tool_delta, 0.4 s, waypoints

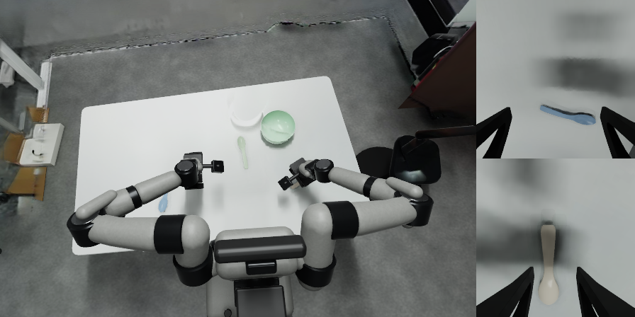R 244 1172 354, -2 100 -1, -54 0 84, 43. L -167 1072 339, -2 100 4, 7 4 -100, 89. Camera 1232, -1 94 35, 100 1 0

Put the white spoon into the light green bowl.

R504490549499498502501
